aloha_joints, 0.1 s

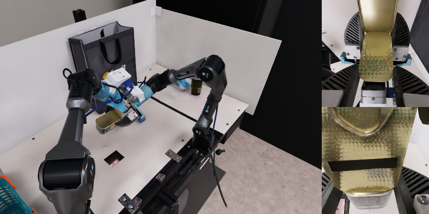R joints 10 83 -43 -94 -60 39, 269 -21 191, 19 92 -34, 94 -8 32, 53. L joints -47 89 -94 -18 67 57, 237 -50 278, 17 -60 -78, 96 -9 27, 47. Camera -284 332 804, 49 -57 -66, -76 -65 0
[-0.817, 1.554, -1.641, -0.319, 1.163, 0.990, 0.49, 0.168, 1.456, -0.743, -1.635, -1.050, 0.687, 0.55]

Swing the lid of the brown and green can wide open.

[-0.840, 1.555, -1.653, -0.348, 1.132, 0.993, 0.42, 0.167, 1.457, -0.753, -1.636, -1.068, 0.690, 0.12]
